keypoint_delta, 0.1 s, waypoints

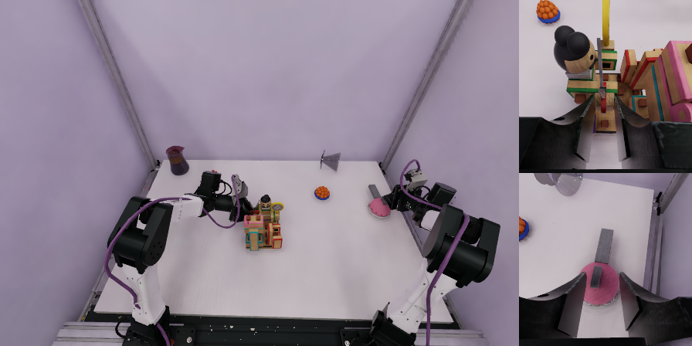R 511 718 580, -18 32 93, 98 -1 19, 43. L -24 714 494, 97 24 0, 0 -3 -100, 24. Camera 825, 0 71 70, 100 1 0

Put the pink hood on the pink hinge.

R482514504526502511537501494 L495503498499508530498507483
